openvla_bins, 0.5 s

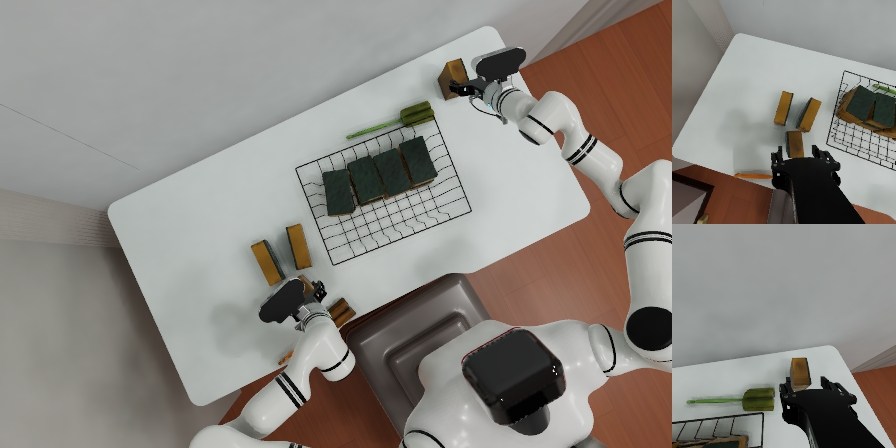R 313 -341 1112, -17 -48 86, 95 -30 2, 61. L -71 164 1057, -19 -13 97, 72 -69 5, 61. Camera 1225, 0 -8 -100

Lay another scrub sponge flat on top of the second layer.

128 128 128 128 128 128 255 128 128 128 128 128 128 255
